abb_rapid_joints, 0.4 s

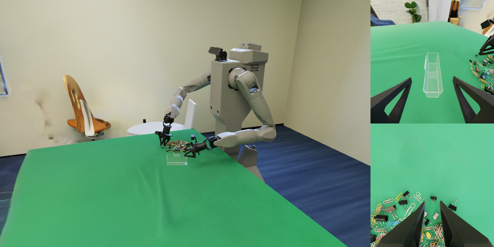R joints -51 -40 83 96 -100 -43 -44, 558 -66 37, 31 15 -94, 45 -89 1, 32. L joints -26 16 4 -115 9 20 18, 471 243 96, 87 -32 -38, -34 -94 1, 89. Camera 1001 1703 879, -32 -88 -34, -94 34 0
T_ROB_R: MoveAbsJ [-50.7,-40.0,83.0,95.8,-99.9,-43.2,-44.1], vmax, fine, tool0;
T_ROB_R: g_MoveTo 31.5;
T_ROB_L: MoveAbsJ [-26.2,15.9,3.7,-115.3,9.2,20.2,17.9], vmax, fine, tool0;
T_ROB_L: g_MoveTo 88.9;

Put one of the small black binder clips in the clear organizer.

T_ROB_R: MoveAbsJ [-51.0,-40.1,82.9,95.8,-100.6,-43.4,-44.0], vmax, fine, tool0;
T_ROB_R: g_MoveTo 30.8;
